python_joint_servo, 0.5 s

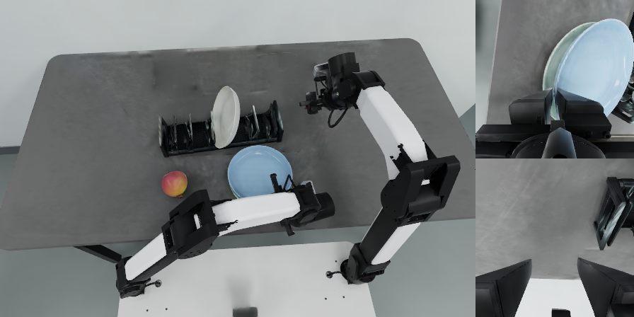R joints 8 104 94 -51 1 2, 445 -238 175, 49 6 -87, -12 99 0, 50. L joints -76 131 107 -70 -32 -4, 201 -86 45, 49 19 -85, 81 26 52, 5. Camera -87 28 859, 47 -2 -88, -4 -100 0
right.servo_j([0.140, 1.809, 1.649, -0.895, 0.025, 0.028])
right.gripper.move(0.050)
left.servo_j([-1.320, 2.286, 1.870, -1.230, -0.559, -0.078])
left.gripper.move(0.005)

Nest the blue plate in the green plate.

left.servo_j([-1.318, 2.283, 1.857, -1.212, -0.561, -0.076])
left.gripper.move(0.016)
